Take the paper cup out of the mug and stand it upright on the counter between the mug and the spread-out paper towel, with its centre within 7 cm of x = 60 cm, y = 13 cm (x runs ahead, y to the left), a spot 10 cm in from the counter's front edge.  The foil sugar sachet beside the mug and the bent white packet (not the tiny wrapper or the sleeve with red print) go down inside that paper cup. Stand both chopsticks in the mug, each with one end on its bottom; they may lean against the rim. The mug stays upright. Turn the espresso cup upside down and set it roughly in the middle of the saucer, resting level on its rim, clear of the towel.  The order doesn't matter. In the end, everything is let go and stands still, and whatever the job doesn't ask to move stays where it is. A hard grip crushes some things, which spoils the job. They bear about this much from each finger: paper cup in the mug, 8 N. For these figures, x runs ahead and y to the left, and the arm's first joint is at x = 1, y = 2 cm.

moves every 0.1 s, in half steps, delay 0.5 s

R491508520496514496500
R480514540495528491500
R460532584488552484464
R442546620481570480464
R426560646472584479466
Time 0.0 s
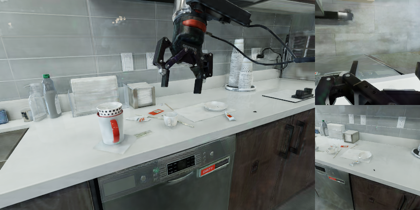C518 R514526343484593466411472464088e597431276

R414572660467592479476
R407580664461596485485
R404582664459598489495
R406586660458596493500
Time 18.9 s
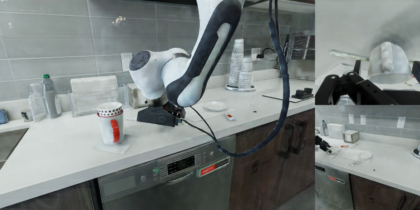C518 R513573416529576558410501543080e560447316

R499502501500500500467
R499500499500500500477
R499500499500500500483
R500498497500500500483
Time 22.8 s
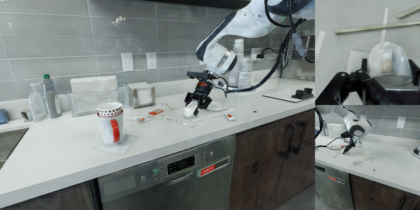C518 R535574435446575462444502583062e589473353

hold
hold
hold
hold
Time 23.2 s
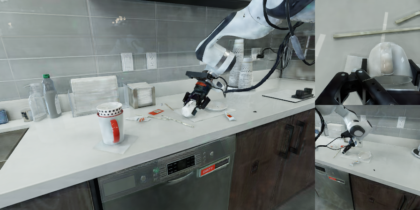C518 R533573435444573461443501582062e589474354

hold
hold
hold
hold
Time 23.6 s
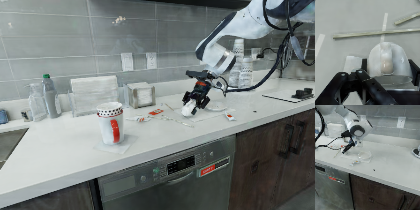C518 R533573435444573461443500582062e589474354

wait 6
R502502496
R502506496
R500508497
R500510497
R501510499
R501512499
R500514500
R500516500
R499516501
R499518501
R500520503
R498522504
R498524504
R498526504
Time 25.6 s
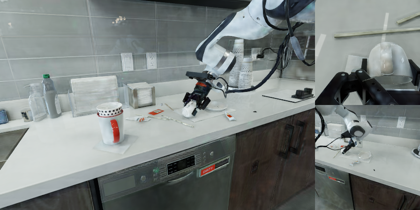C518 R534574435444573460442501582062e588474354

R498530504
R498532504
R500500500
hold
hold
hold
R500500500500500500524
R500500500500500500524
R500502500500500500524
R500502500500500500516
R500502500500500500507
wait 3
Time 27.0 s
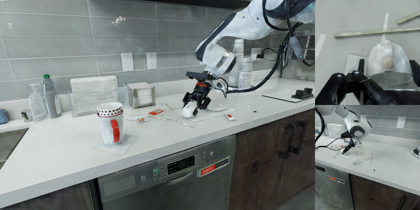C518 R534574435444573460442501582070e588474354

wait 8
R500488500503500497500
R500474500506500492500
R501466501519500474500
R504462502530500456500
R506462495540502438500
R505460487546504427500
R508464482549504424500
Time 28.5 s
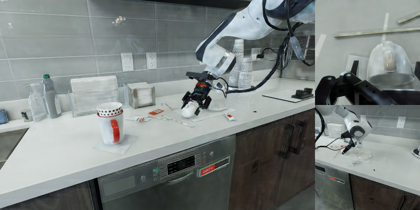C518 R534574434444573460442501582086e588474354

R512468481552504424500
R518480484551506425500
R520490487552506427500
R519500491553506428500
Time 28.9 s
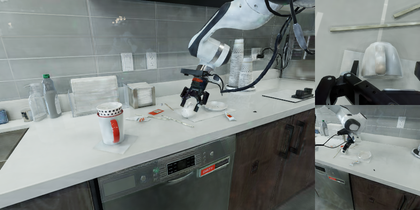C518 R533570438460587472441499581086e583466348

R514506495555504430500
R509512497555504430500
R506514503556502431500
R502520511555502435500
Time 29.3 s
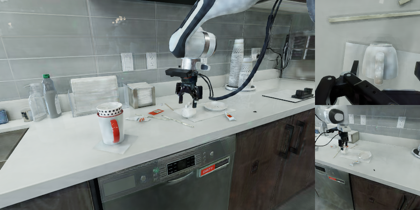C518 R534567437498600497441501581086e572455335

R502524517550502437500
R502530520538502453500
R501530524528502468500
R498516530519502482500
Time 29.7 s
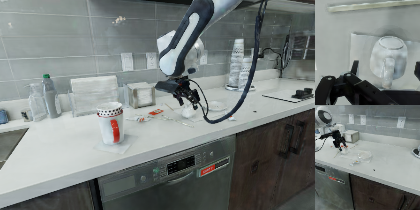C518 R536568435536591523442503581086e561453326

R498498532513502488500
R495486530510502493500
R491482525509502495500
R489484521509502495500
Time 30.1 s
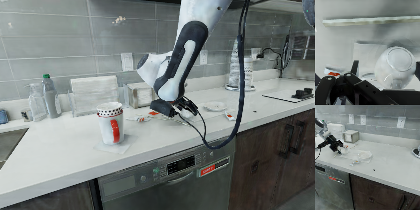C518 R537574433558571540442502581086e550458323

R491488517507502493500
R490494512506500495500
R491500508
R493504504
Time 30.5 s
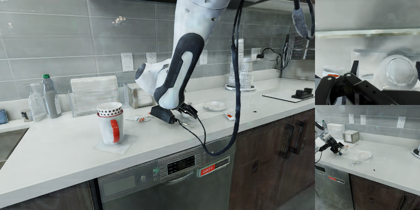C518 R538576434561568542442502582086e546462323

hold
hold
hold
hold
